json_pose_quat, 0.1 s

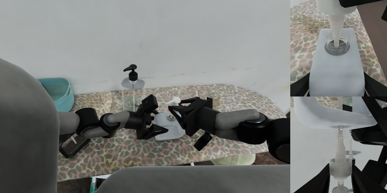R 344 -33 174, 72 59 -38, -62 78 3, 30. L 342 -4 82, 11 -92 -38, -99 -12 0, 50. Base. Camera 64 61 509, 70 -1 -72, -1 -100 0
{"right": {"position": [0.344, -0.033, 0.174], "rotation": [0.523, -0.266, 0.785, 0.196], "gripper": 0.030}, "left": {"position": [0.342, -0.004, 0.082], "rotation": [0.368, 0.622, -0.552, 0.416], "gripper": 0.050}, "base": [0.000, 0.000, 0.000]}

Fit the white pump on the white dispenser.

{"right": {"rotation": [0.524, -0.266, 0.785, 0.196], "gripper": 0.020}, "left": {"rotation": [0.368, 0.622, -0.551, 0.416], "gripper": 0.040}}
